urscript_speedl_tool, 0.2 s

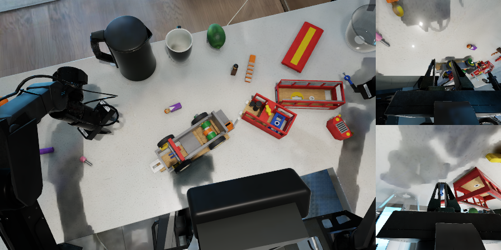R 558 764 335, -13 96 24, -89 -1 -45, 9. L -220 708 192, 33 94 4, 65 -25 71, 34. Camera 816, 0 96 27, 100 0 0

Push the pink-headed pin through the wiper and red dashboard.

speedl(in_tool([0.000, 0.000, 0.000, 0.00, 0.00, 0.00]), a=5) # right
rq_move(255) # right
speedl(in_tool([0.033, -0.082, -0.009, 0.11, -0.05, -0.12]), a=5) # left
rq_move(167) # left
